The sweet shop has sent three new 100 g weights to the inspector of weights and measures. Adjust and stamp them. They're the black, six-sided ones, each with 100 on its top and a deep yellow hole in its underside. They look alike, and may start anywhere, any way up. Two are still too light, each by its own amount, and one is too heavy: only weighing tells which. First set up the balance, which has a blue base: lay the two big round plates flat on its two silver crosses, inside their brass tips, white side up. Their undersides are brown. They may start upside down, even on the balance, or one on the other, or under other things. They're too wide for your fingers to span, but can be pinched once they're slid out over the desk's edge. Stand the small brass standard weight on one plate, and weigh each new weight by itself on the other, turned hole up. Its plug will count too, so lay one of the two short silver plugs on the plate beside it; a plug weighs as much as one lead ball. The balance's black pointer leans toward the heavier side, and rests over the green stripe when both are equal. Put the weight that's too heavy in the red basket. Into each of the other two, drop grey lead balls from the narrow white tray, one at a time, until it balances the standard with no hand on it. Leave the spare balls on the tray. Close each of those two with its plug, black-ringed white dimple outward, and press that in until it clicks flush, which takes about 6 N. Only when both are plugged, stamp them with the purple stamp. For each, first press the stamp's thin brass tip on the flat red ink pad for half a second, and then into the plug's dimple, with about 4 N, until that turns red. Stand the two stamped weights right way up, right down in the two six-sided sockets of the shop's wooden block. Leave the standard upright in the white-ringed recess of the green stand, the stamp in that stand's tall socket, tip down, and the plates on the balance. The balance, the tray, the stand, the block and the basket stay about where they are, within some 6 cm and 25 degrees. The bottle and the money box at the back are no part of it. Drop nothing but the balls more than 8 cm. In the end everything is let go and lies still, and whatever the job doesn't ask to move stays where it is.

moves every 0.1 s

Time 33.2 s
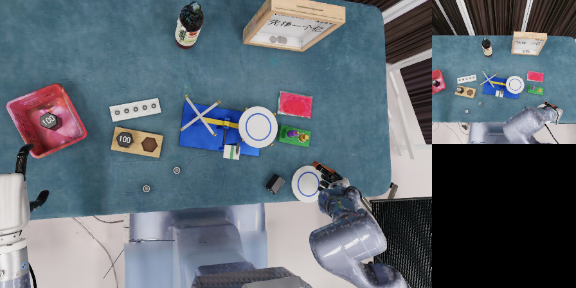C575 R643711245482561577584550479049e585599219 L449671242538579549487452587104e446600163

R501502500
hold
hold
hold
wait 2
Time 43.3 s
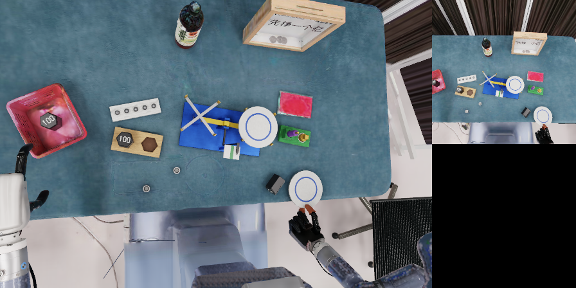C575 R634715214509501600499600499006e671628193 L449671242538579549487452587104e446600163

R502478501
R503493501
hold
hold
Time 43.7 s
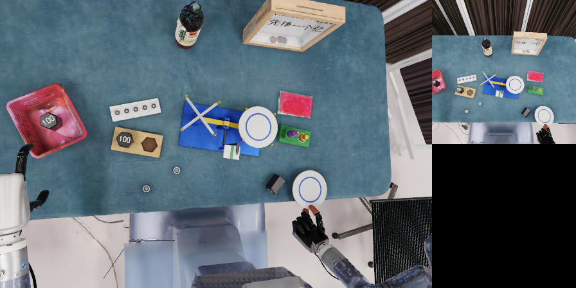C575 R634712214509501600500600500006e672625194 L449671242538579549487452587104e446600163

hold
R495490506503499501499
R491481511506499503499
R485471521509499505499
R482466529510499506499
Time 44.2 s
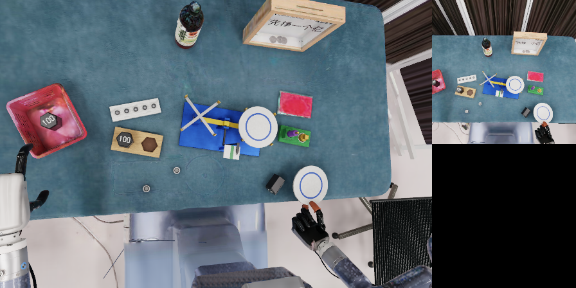C575 R629703220508492599494599508006e672623196 L449671242538579549487452587104e446600163

R483471533508499505499
R487479531505500503499
R488482530504500503499
R492489518503500502499
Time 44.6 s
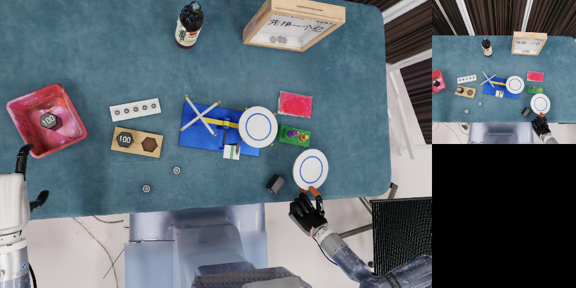C575 R624695231508485599489598516006e669618202 L449671242538579549487452587104e446600163

R491492519502500501499
R488493526501500502499
R482488533503499503499
R490493520
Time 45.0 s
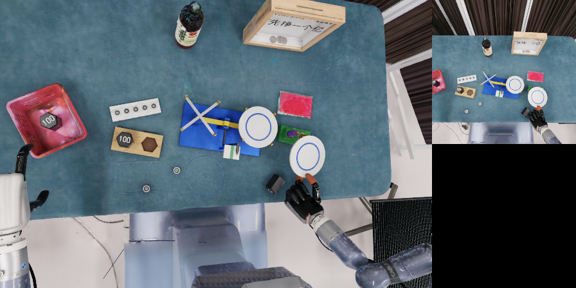C575 R619692241508483598486597518006e665614209 L449671242538579549487452587104e446600163

R487494519500500501499
R483495524
R476491530500500502499
R486495518
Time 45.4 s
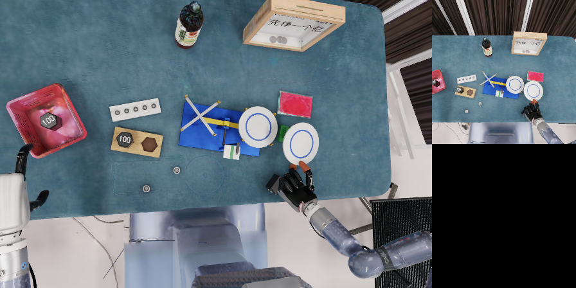C575 R612689250509484598485597517006e658610216 L449671242538579549487452587104e446600163

R483495515499500501499
R478495519497502500499
R468490523498501501499
R479494512
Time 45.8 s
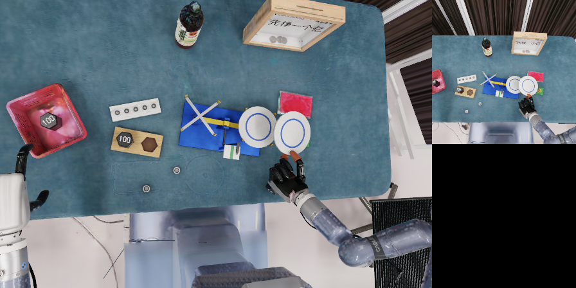C575 R603687257511487599485598514006e649605223 L449671242538579549487452587104e446600163

R479493508497500500499
R474491510495502499499
R463484513496501500499
R477491507
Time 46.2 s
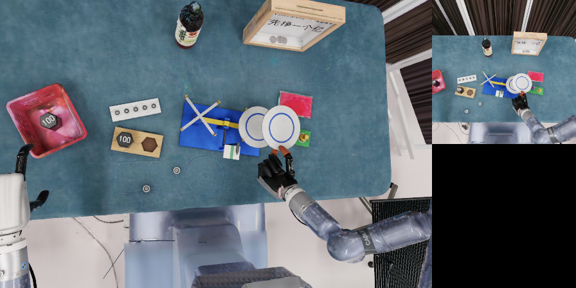C575 R593684260513493599486599509006e637597227 L449671242538579549487452587104e446600163

R478489505497500500499
R475486504495502499499
R464479507496501499499
R478487505
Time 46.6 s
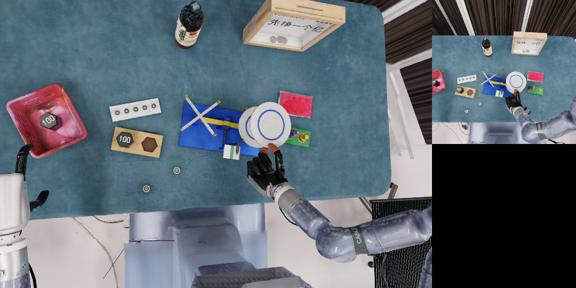C575 R583679261515499599489599502006e625587228 L449671242538579549487452587104e446600163

R478487503498501500499
R474486502496503498499
R463480503496502499499
R477487503
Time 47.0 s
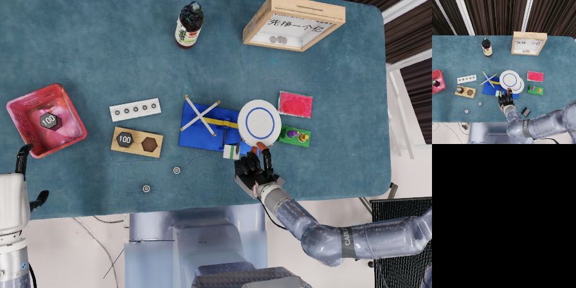C575 R573674261518504598491600497006e613577225 L449671242538579549487452587104e446600163

R476491502499501500499
R471493501498502498499
R460491500497502499499
R476494500
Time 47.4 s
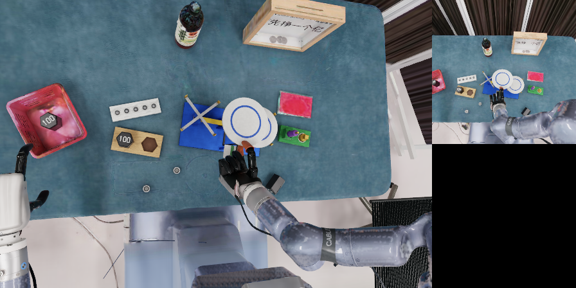C575 R562670261521507598493600495006e603574222 L449671242538579549487452587104e446600163

R477501501500502500499
R472507502500503497499
R463508501499502498499
R468515502500503499499
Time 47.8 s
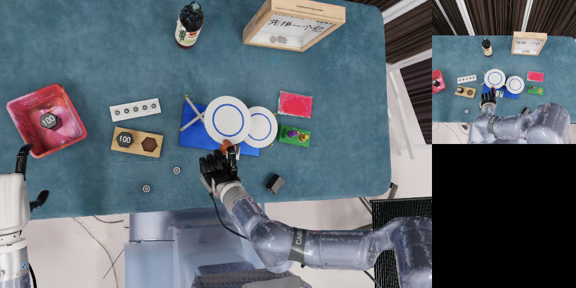C575 R550672262524506597496600495006e592578219 L449671242538579549487452587104e446600163

R473522506502504498499
R475526506502503497499
R485516502
R492516502
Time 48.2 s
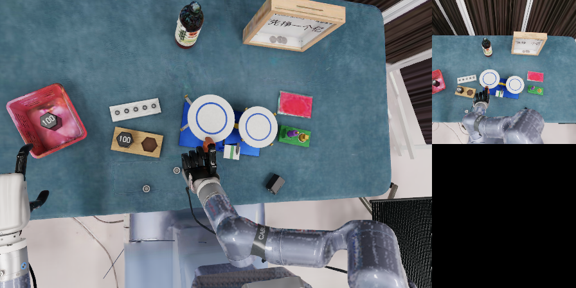C575 R542680264527503596498600497006e583589216 L449671242538579549487452587104e446600163

R493519506501501499499
R493520505502502499499
R494517503
R494513503
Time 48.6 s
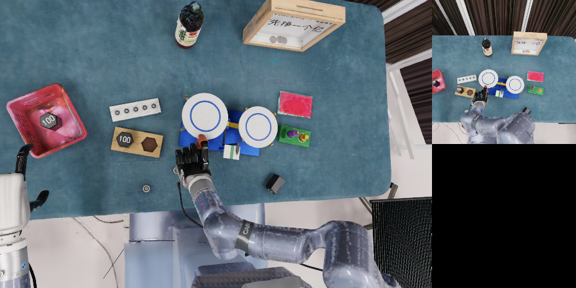C575 R539687266529501596499600499006e579596215 L449671242538579549487452587104e446600163

R496509503501500499499
R498508501
R499508500
R499508501
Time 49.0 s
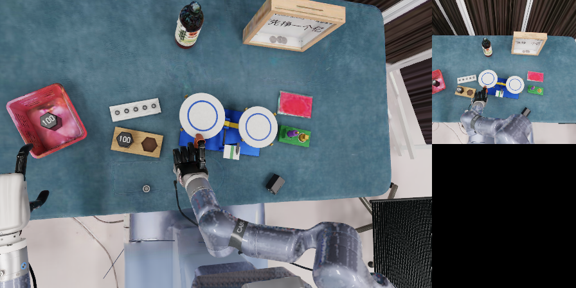C575 R538690267529500596500600500005e578600213 L449671242538579549487452587104e446600163

R499508502
R500508502
R500506501500501500499
R500503501
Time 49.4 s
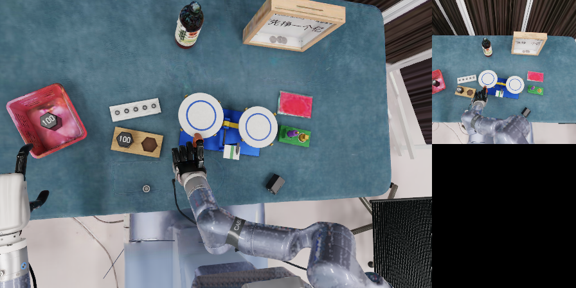C575 R538692267529500596500600500005e577603213 L449671242538579549487452587104e446600163

hold
hold
hold
R500504500501500500499
R500507500
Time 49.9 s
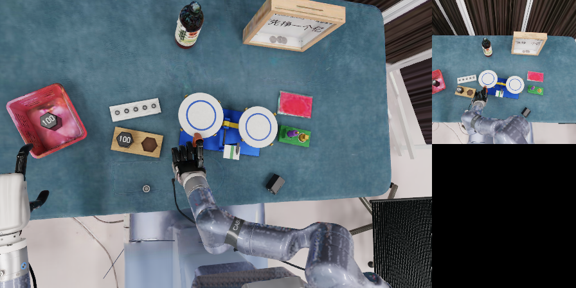C575 R538693267529499596500600501005e577604212 L449671242538579549487452587104e446600163

R500510500
R500510501
R501510501
R501507499
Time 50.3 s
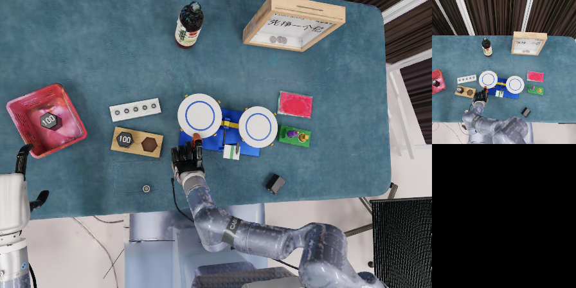C575 R538696268529499596500600501005e577607212 L449671242538579549487452587104e446600163

R501506499
R500507500
R500508500
R500505499500500500514
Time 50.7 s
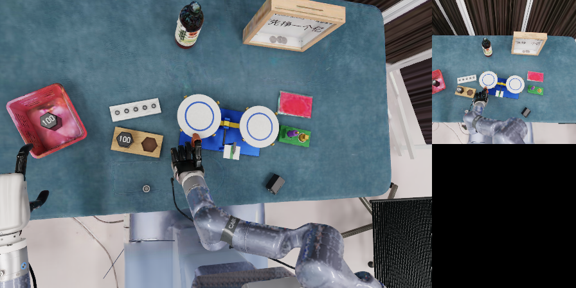C575 R538698268529499596500600501005e576609211 L449671242538579549487452587104e446600163

R500502499500500500507
hold
hold
hold
hold
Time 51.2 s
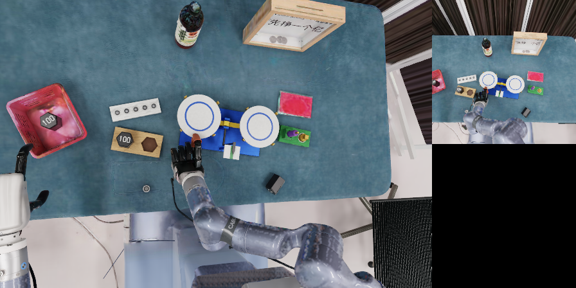C575 R538699268529499596500600501006e576609211 L449671242538579549487452587104e446600163

R500501499500500500514
R499502497500500500514
R499502498500500500508
hold
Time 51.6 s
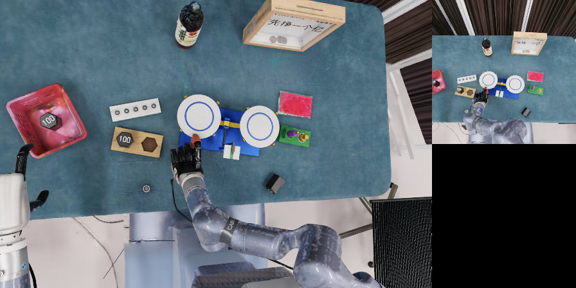C575 R537699267529499596500600501014e576610211 L449671242538579549487452587104e446600163

hold
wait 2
R499500493
R497500486500501500500
R501501481499505501500
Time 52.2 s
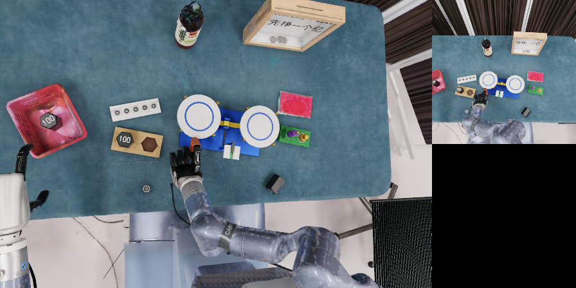C575 R537699263532499595499600501014e575609210 L449671242538579549487452587104e446600163

R506502480499509503500
R514503482498513504500
R519503485497516504500
R522502486498518504500
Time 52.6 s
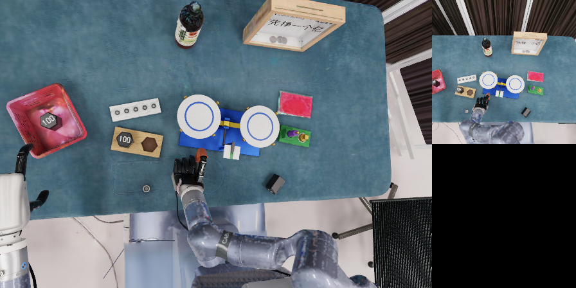C575 R544701256552505586492600499014e574609209 L449671242538579549487452587104e446600163

R522501486498518504500
R521501484498517504500
R522500484498518505500
R521498484499518504505e499491501
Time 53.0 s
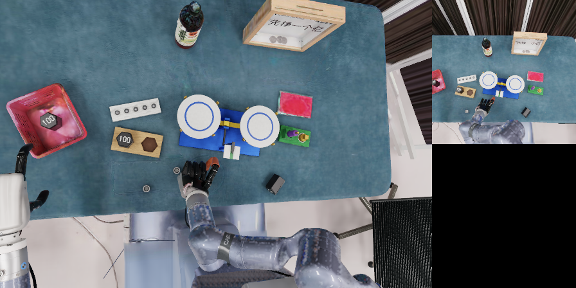C575 R553701250572511568485599499014e575608210 L449671242538579549487452587104e446600163

R521496484499518504505e498490500
R520493484500518504505
R520492485501518503505
R519491484501518503505
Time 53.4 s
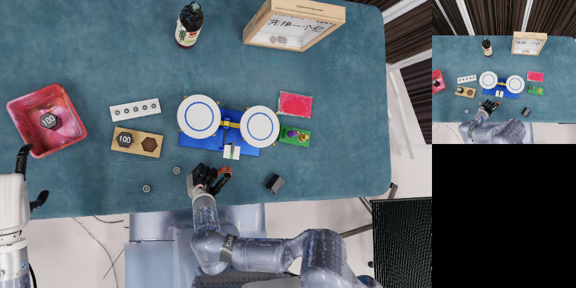C575 R562699243588516545479598505016e575604210 L449671242538579549487452587104e446600163

R519491483501518504505
R518489484501518503505
R519488485502518503505
R518487485503518504506
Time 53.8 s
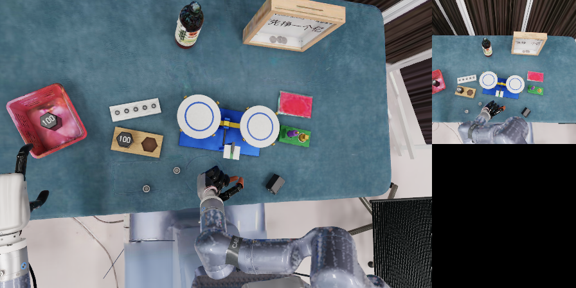C575 R570695236596521520476596514018e577600212 L449671242538579549487452587104e446600163

R518486486503517503505
R517486487503517503505
R517487488504518503505
R517487490505518503505e511493508
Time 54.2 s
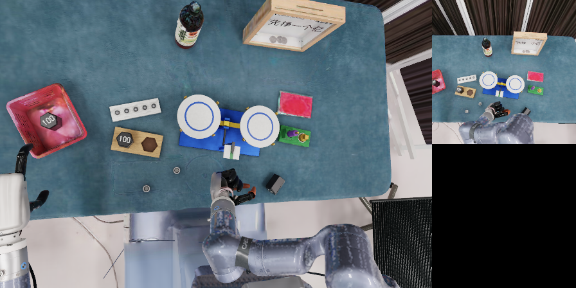C575 R577690230596526494476594526020e579595214 L449671242538579549487452587104e446600163

R517487491505517503505e512493509
R516489493505517503506
R515490494505517503505
R515492496506517503505
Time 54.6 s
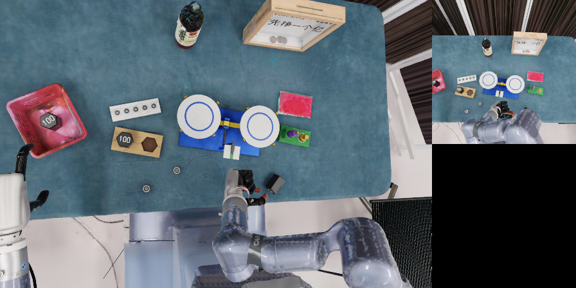C575 R583686227590533472479590539022e583592217 L449671242538579549487452587104e446600163

R515493498507516502505
R510495499504510501500
R509497500504509501505
R509499500505511502505
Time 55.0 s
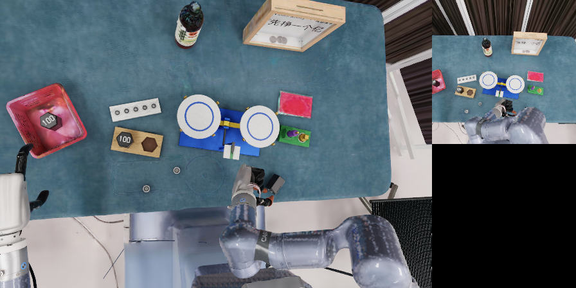C575 R587685226583538459484586549024e585590218 L449671242538579549487452587104e446600163

R510498501505510502500
R506498501502506501500
R506499502502505500505
R507501502504508502505
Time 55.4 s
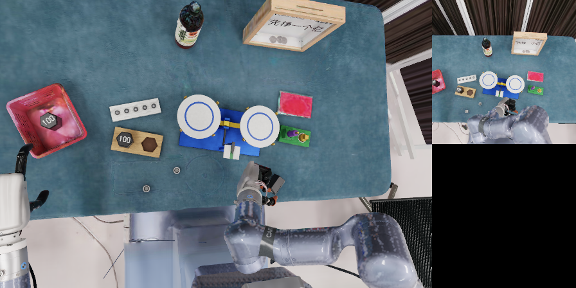C575 R589685227577542453488583554025e587589219 L449671242538579549487452587104e446600163

R509500503505509502500
R507500503504508501500
R504500502502504500500e505504503
R502499501e504504503
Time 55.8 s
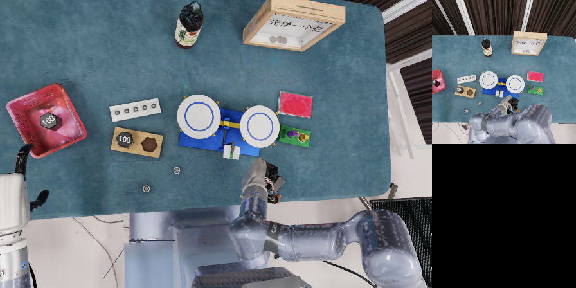C575 R592684228572546448491580559025e589589220 L449671242538579549487452587104e446600163

hold
hold
R506502502504507502500
R510504504508514503500
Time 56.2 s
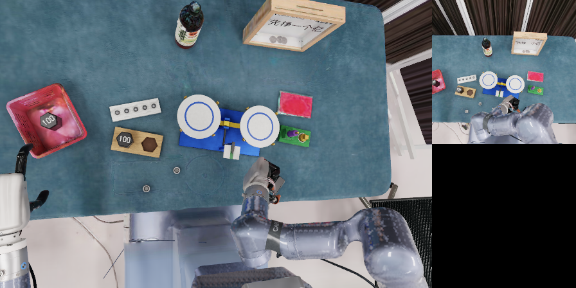C575 R592685228567550445494578563025e591589221 L449671242538579549487452587104e446600163

R514504508509516503506
R513504509510516503506
R513504510510515503505
R513505510510514503500
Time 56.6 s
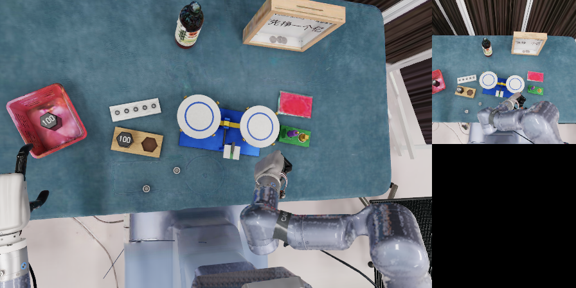C575 R597688231550562439506568574028e594589223 L449671242538579549487452587104e446600163

R513505511511515503505
R513505512511515503505
R513504512511514504506e514504506
R513504512511514504505e515504506
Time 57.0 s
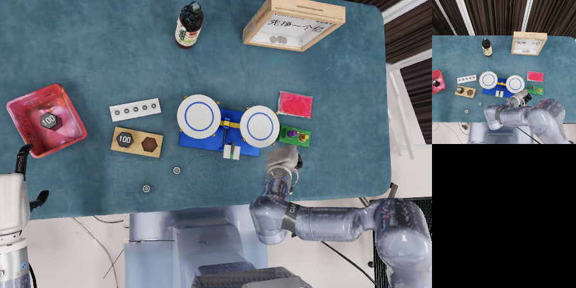C575 R601690237531575442519555581030e598590225 L449671242538579549487452587104e446600163

R513503511511515504505
R513503511511514503505
R514502512511514503505
R513502512512514504505
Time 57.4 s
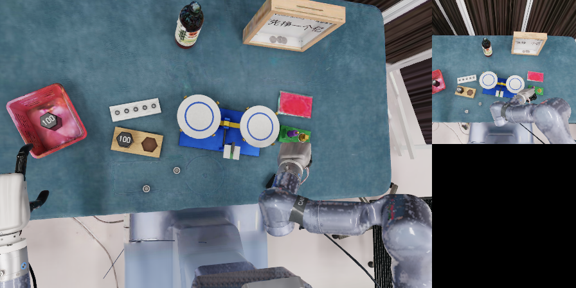C575 R605692242513586451534543584032e602590226 L449671242538579549487452587104e446600163

R514501512512513504505
R514501511512513503500
R515502512512513503500
R515503512512513504500
